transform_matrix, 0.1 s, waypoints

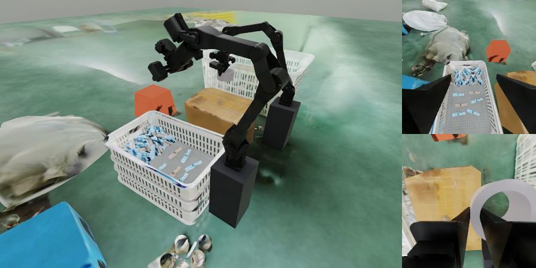R 394 -206 409, 14 -1 -99, -9 -100 0, 13. L 346 313 566, 77 0 -64, 1 -100 2, 86. Camera -222 835 841, 48 -65 -59, -81 -59 0
right matrix: 0.987 -0.089 0.135 0.394 -0.088 -0.996 -0.013 -0.206 0.136 0.001 -0.991 0.409; gripper: 0.013
left matrix: 0.641 0.014 0.768 0.346 0.023 -1.000 0.000 0.313 0.768 0.018 -0.641 0.566; gripper: 0.086

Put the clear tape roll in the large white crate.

right matrix: 0.919 -0.373 0.127 0.344 -0.368 -0.928 -0.058 -0.317 0.140 0.006 -0.990 0.446; gripper: 0.000
left matrix: 0.639 0.014 0.769 0.346 0.021 -1.000 0.000 0.313 0.769 0.016 -0.639 0.567
